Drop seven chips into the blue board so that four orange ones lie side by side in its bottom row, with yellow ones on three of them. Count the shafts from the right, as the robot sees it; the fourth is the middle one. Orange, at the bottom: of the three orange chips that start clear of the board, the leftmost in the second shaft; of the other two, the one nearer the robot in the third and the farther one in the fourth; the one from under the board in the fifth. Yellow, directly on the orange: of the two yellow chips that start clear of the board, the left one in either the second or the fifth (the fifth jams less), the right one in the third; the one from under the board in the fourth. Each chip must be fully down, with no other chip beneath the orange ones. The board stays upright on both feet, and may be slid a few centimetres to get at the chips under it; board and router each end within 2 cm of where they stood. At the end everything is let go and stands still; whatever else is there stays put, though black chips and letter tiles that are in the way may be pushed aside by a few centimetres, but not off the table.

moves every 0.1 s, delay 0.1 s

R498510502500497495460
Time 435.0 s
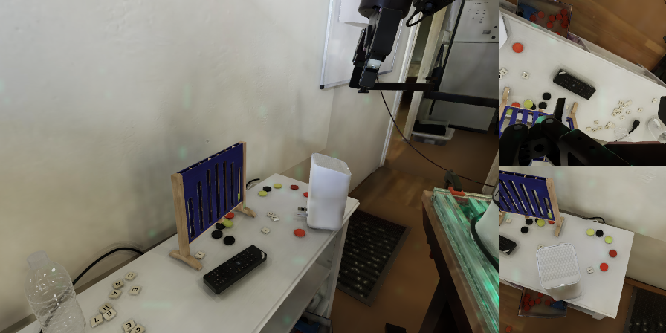C524 R546520370481597485484482403086e672435346

R497519505500493491460
R494532509500490486460
R490540513501488484467
R487540514500488484476
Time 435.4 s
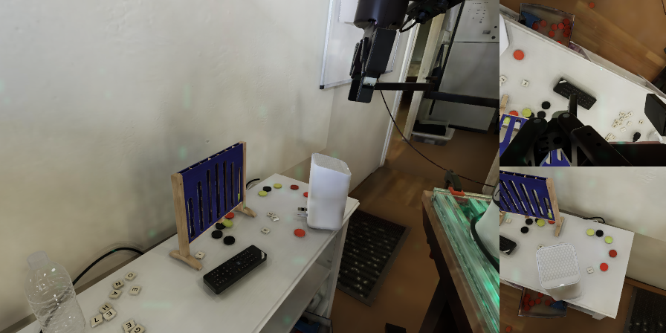C524 R547528371491598485489484402058e665432348

R484542516501488483485
R482544518501487483494
R482541518502488485500
R481543519502488485500
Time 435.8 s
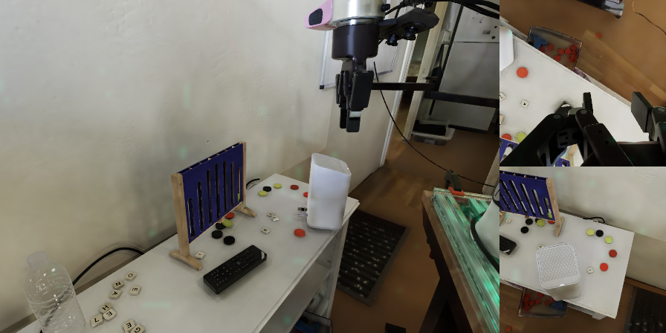C524 R546540374509599486497486401043e646425353

R481544519503487485500
R482541518503488486500
R482543518503487486500
R482544519504487485500
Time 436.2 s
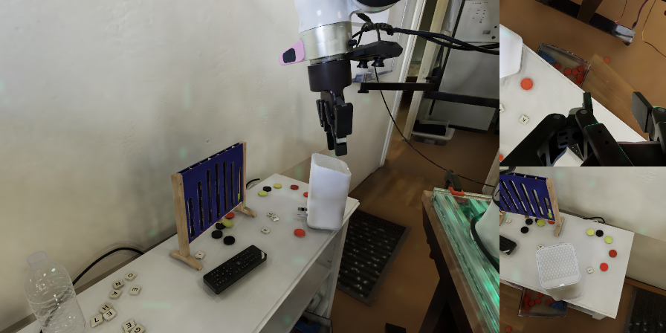C524 R544554379526596491507489401043e622423358

R482542518504487486500
R482543518505487486500
R482545518505487486500
R483542518505487486500
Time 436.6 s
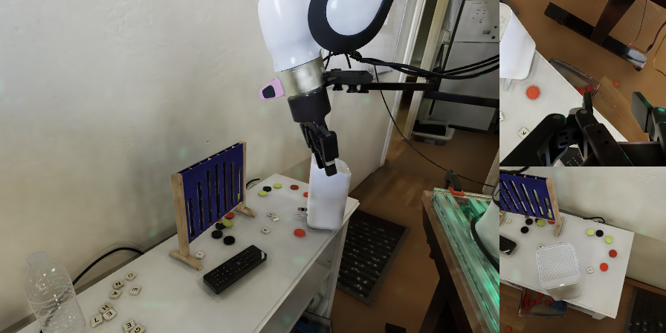C524 R542565383538592498517491402043e606426362

R483543519505487486500
R483543519506487485500
R485540518506488486500
R485541519507488485500
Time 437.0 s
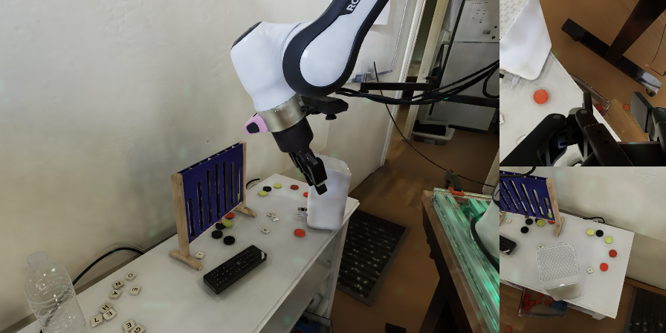C524 R539580388551586510530493405043e586435364

R486542520507488485500
R486539520508489486500
R486540522509489486500
R486541524510489486500
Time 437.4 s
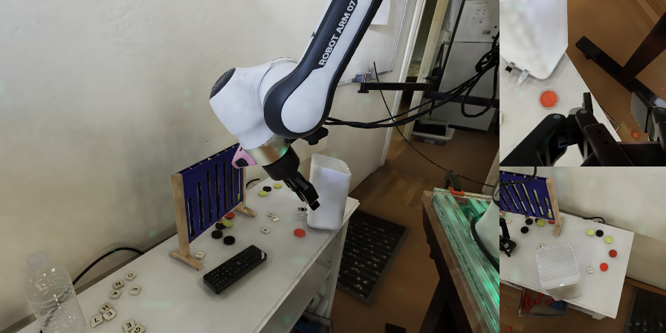C524 R537591392559579520539494408043e573445365

R487538524510490487500
R487539525511489487500
R487538526511489488500
R487535525511490489500
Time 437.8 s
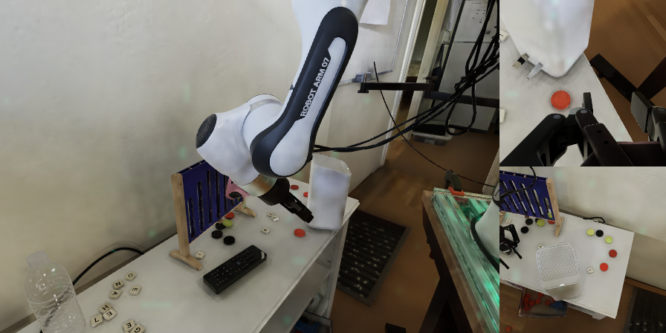C524 R536604398565568534550495414043e561459363

R488526520509493492500
R489520519510492492500
R489515518510492492500
R490512517510492493500
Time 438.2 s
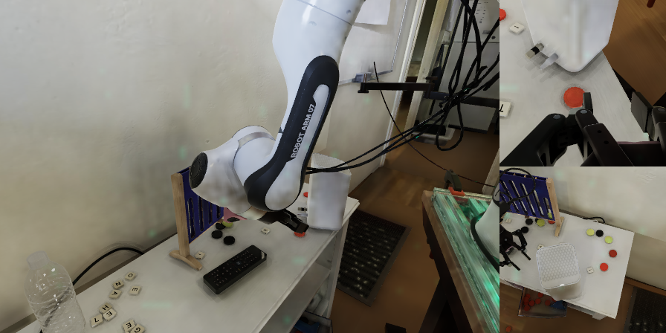C524 R535612402567560543557496418043e555470361

R491511514509493494500
R492509513508494494500
R492504511507496496500
R492503511507496497500
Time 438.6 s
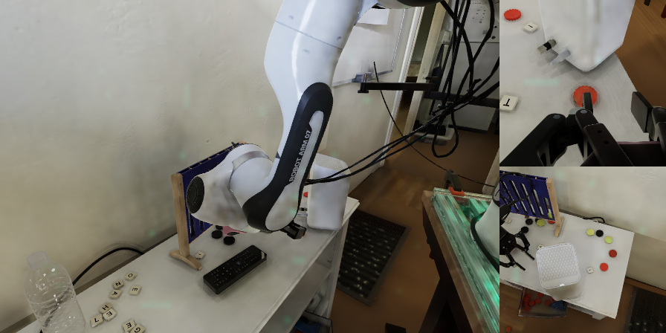C524 R534616404568555549561497421043e552476359

R492502511506496497500
R493502511506496497500
R494503511506496497500
R494502509506497497500
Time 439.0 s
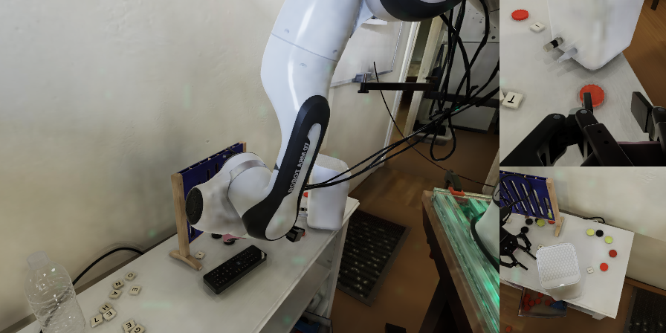C524 R534617405567552552563497422043e551479358

R494500508505498498500
R494498506504498499500
R494496506504499499500
R495495506504499499500
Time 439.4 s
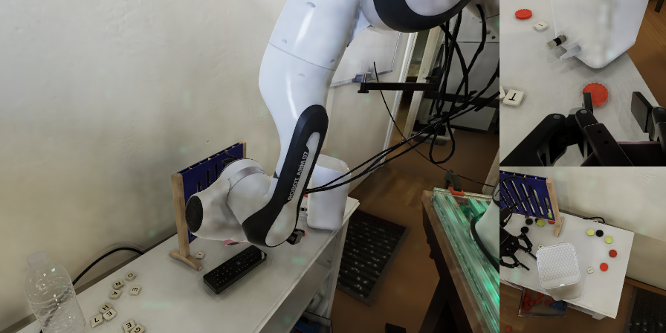C524 R533619406567551554564497423043e550481357

R495494506504499500500
R496496504503499500500
R498498502
hold
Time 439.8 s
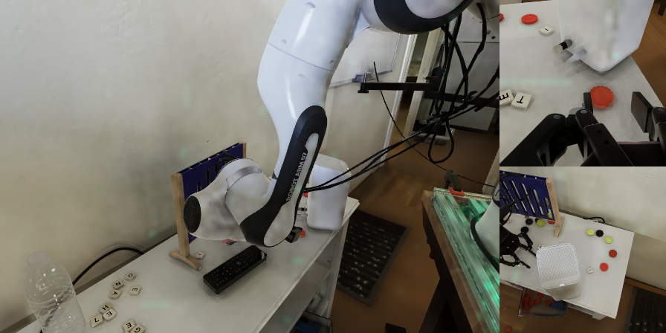C524 R532617407567549556564499423043e550482357

hold
hold
hold
hold
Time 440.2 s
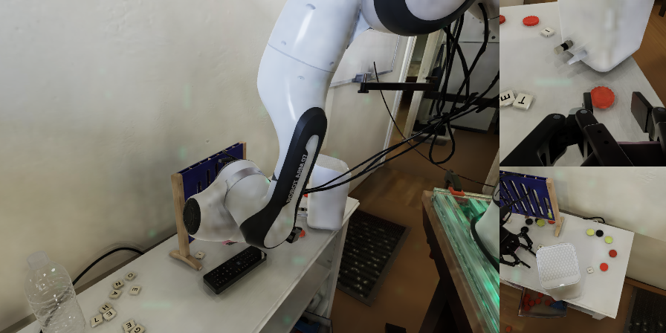C524 R533618408567548556564500423043e549483357

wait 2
R505507504
R509513508
R512518511
R512521511
R508518508
R506515506
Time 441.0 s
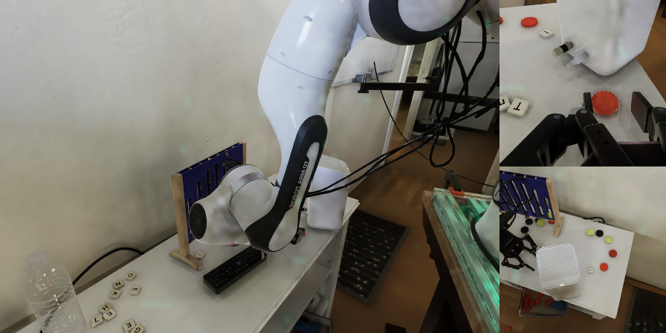C524 R536622411568547557564500424043e549485357

R504513505
R503512505498500502500
R504513505498500502500
R504513505498500502500
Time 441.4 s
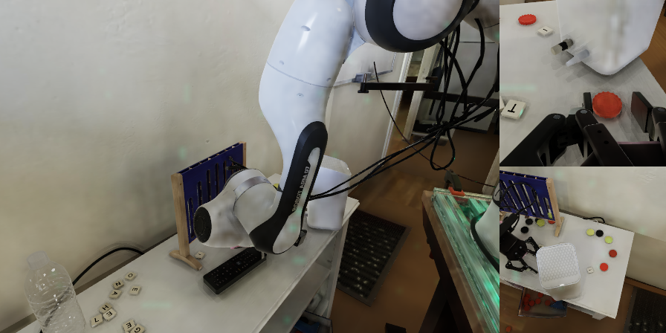C524 R537623412568546557565500424043e549487358

R503512503498501502500
R503511503498501502500
R502510503498501502500
R501509503498500502500
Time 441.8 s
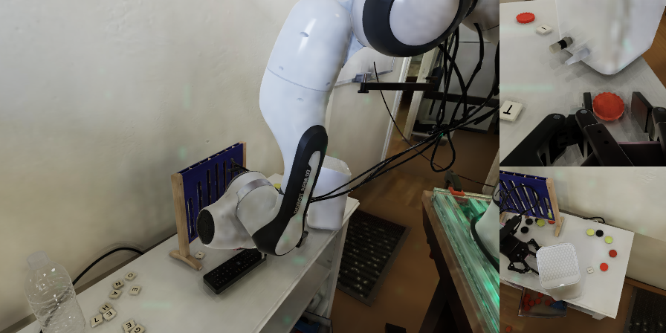C524 R538625413568546557565500424043e548488358

R500508502498500503500
R500507501498500503500
R500507500497501502500
R501506500497501502500
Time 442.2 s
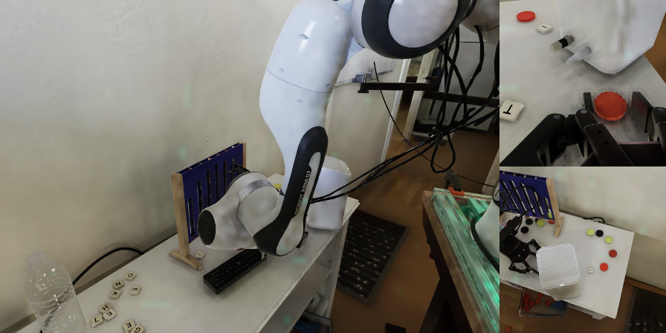C524 R538625413567547557565500424043e548488358

R501506500497501502500
R501505500498501502500
R501505499
R501505499
R501505499
R501505498
R500505498
R500505497
R500505497
R500504497498500501460
R500503497498500501460
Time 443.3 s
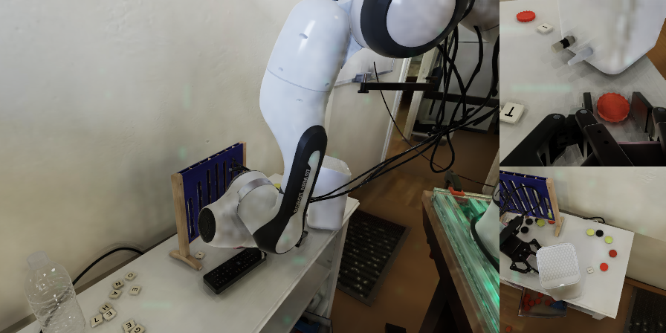C524 R538625414568547557564500423040e548488359

R500503497498500501461
R500503498498500501469
R501503498498500501470
R500503498498500501470
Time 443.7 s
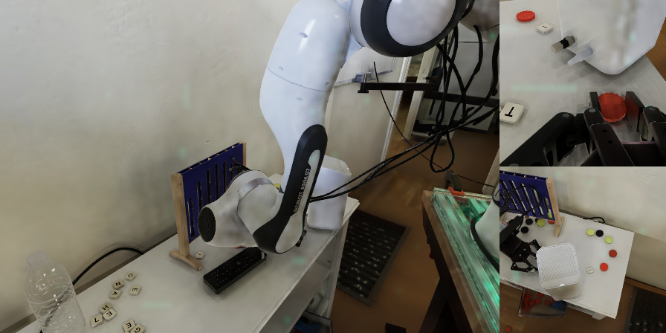C524 R538625414567548556564500423030e549487359

R500503498
R500503498
R500503497
R500503497
R500503497
R500503497
R500503497
R500503497
R500503497
R501497494497501503490
R501491490495503504490
R500478484492508509490
R499466478489513514490
R499453475488518517490
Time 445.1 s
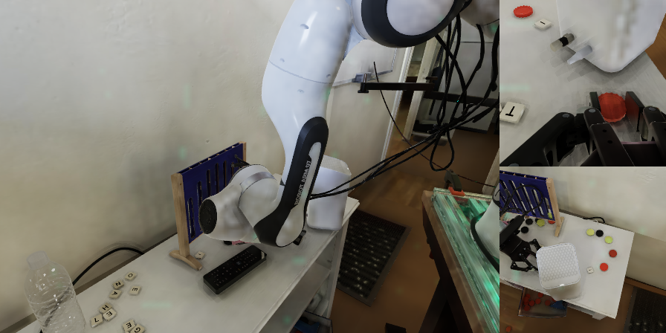C524 R536624412565558548559500419030e552479363

R500441476488519517490
R500436479489520518490
R501436480489519518490
R500439481489519518490
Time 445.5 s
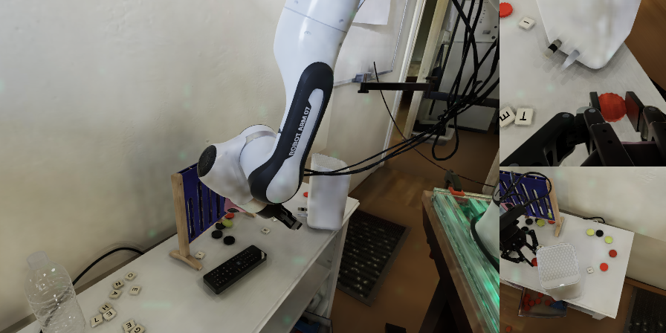C524 R532610408559575529542502409030e560462369

R500441483490518518490
R497443485491517518490
R496444487491517518490
R493446489492516519490
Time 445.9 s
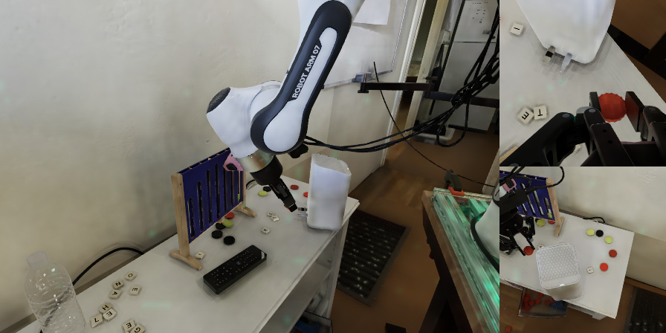C524 R527596408545588513524502403030e572448372

R491447491493516519490
R489449493494516520490
R488451494494516520490
R486453496496515520490
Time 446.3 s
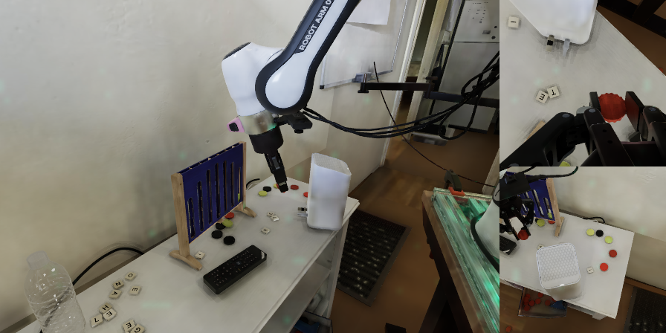C524 R520583410526597503505502400030e584438373

R485455497497515520490
R482458498498515519490
R480460499499516519490
R478463502500517519490
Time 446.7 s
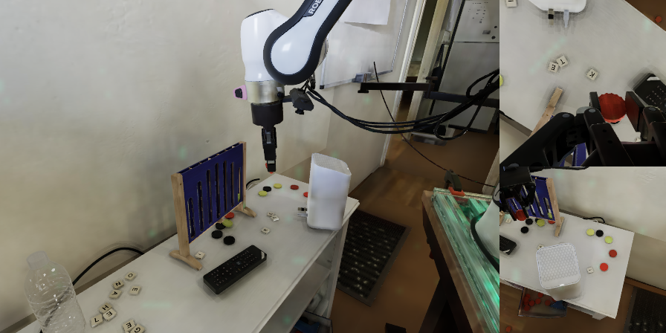C524 R512572413506600501491502400030e592433372

R476466503500517520490
R474471506501517519490
R473475507502516519490
R483484501501511512490
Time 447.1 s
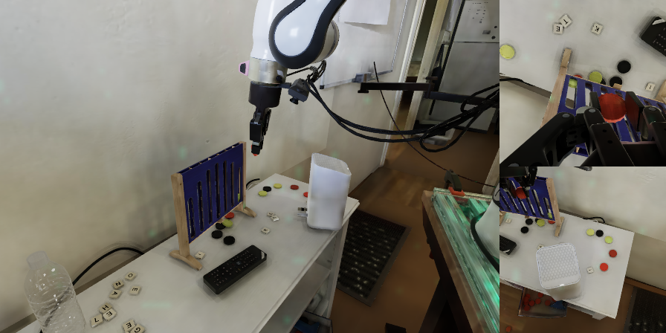C524 R501563420482598506471501404030e596431371

R484490501501510511490
R483494501502510510490
R482495502502510510490
R487499499501507506490
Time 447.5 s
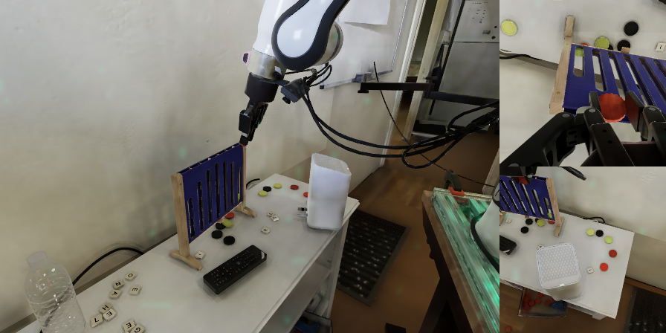C524 R495559423471595512462500407030e596431371

R488503498501507506490
R488506498502507506490
R489507498503507506490
R491508498503506504490
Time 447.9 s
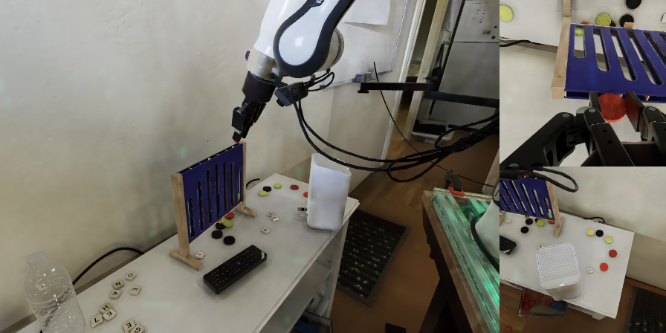C524 R491559425464592517455499411030e594431371

R493508498502505503490
R493507498502504503490
R493507499502504503490
R494508499502503502490
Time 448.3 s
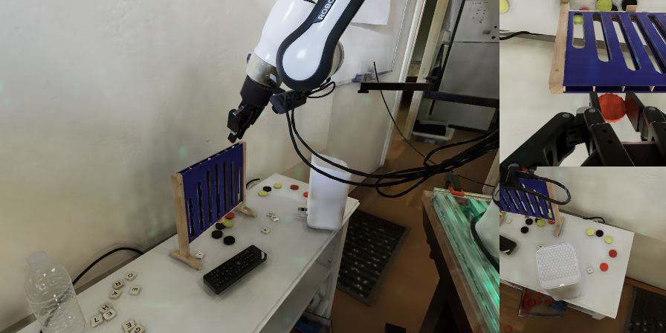C524 R488559426459589522449498414030e592433371

R496508497
R498507496
R500505495
R500504495
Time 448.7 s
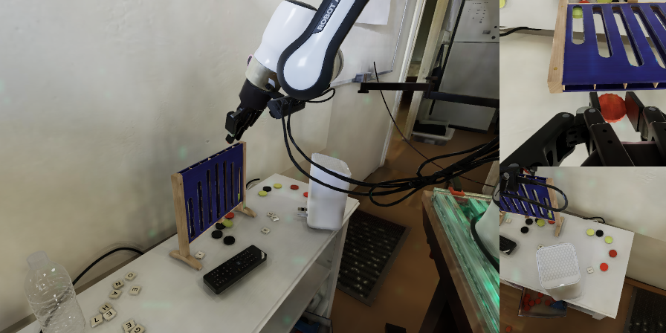C524 R487561427458587524448498415030e590434370

R500503495
R500503495
R500503495
R501503496
